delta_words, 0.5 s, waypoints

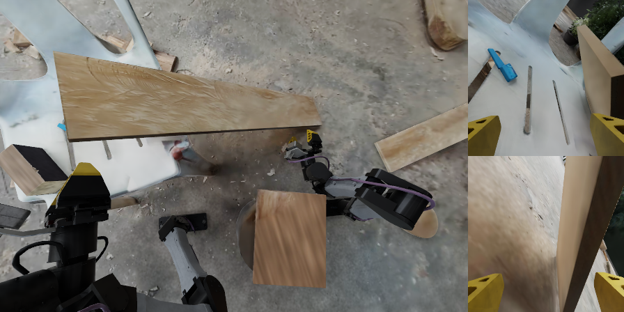R 318 699 160, -11 17 98, 49 -85 21, 69. L -263 323 -2, -17 18 97, 72 -65 25, 70. Camera 778, 5 99 10, 100 -5 0

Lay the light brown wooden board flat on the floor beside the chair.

R right 0 tipaway 0 open 1 L right 11 up 2 away 28 tipaway 5 cw 14 tipright 16 close 1
